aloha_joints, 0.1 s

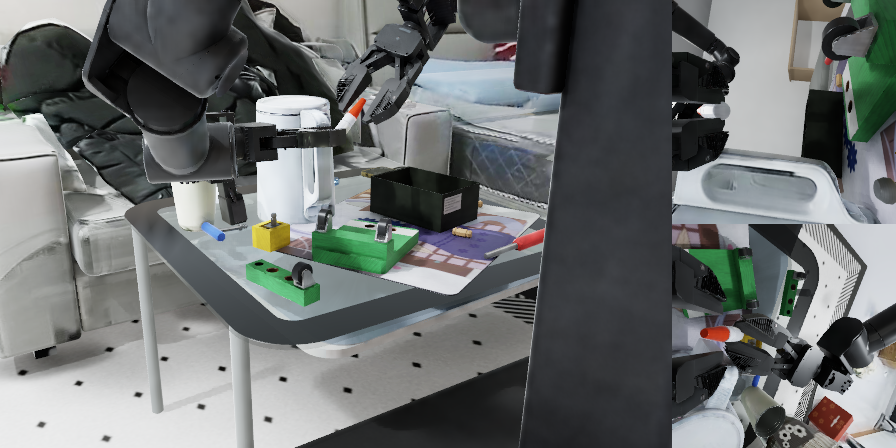R joints -28 -48 49 -122 0 25 58, 344 -11 217, -2 69 -72, 93 28 24, 43. L joints -19 32 -44 -66 -141 23 74, 344 30 183, -11 -99 -1, 99 -10 -11, 15. Camera -527 573 387, 80 -50 -33, -53 -85 0
[-0.338, 0.560, -0.774, -1.156, -2.463, 0.410, 1.285, 0.18, -0.492, -0.831, 0.847, -2.135, -0.006, 0.435, 1.010, 0.52]

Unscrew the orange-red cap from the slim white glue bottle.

[-0.338, 0.560, -0.774, -1.156, -2.463, 0.410, 1.285, 0.00, -0.492, -0.831, 0.847, -2.135, -0.006, 0.434, 1.010, 0.00]
